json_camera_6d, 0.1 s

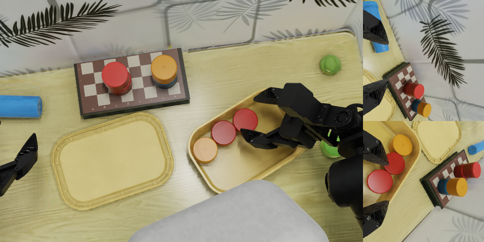R 141 -12 1062, -61 -12 78, 41 -89 18, 65. L -303 17 938, 27 -63 73, 94 33 -7, 65. Camera 1119, 0 -20 -98
{"right": {"position": [0.141, -0.012, 1.062], "rotation": [-0.679, -0.431, -0.594, 0.406, -0.895, 0.184], "gripper": 0.065}, "left": {"position": [-0.303, 0.017, 0.938], "rotation": [0.196, -0.702, -0.685, 0.942, 0.328, -0.066], "gripper": 0.065}}

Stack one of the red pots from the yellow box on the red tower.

{"right": {"position": [0.144, -0.008, 1.062], "rotation": [-0.688, -0.431, -0.583, 0.404, -0.896, 0.184], "gripper": 0.066}, "left": {"position": [-0.303, 0.017, 0.938], "rotation": [0.196, -0.702, -0.684, 0.942, 0.328, -0.067], "gripper": 0.066}}
